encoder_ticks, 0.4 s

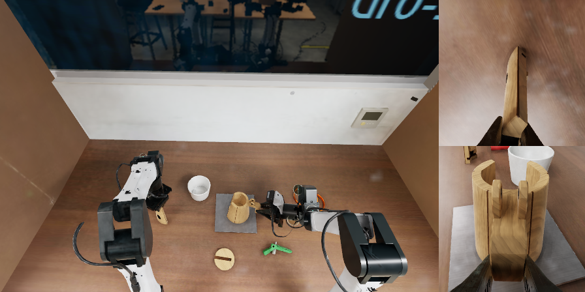R joints 3 105 41 14 -62 -47, 342 -82 89, 25 90 -36, 96 -27 0, 21. L joints 7 109 84 -71 -4 -55, 326 306 102, -11 5 -99, 87 -47 -12, 12. Camera -45 70 889, 66 1 -75, 3 -100 1
2078,3241,2515,2203,1339,1510,21,2133,3286,3006,1239,2001,1423,12

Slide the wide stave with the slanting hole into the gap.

2078,3241,2515,2203,1339,1510,16,2067,3276,3051,1202,1993,1487,0
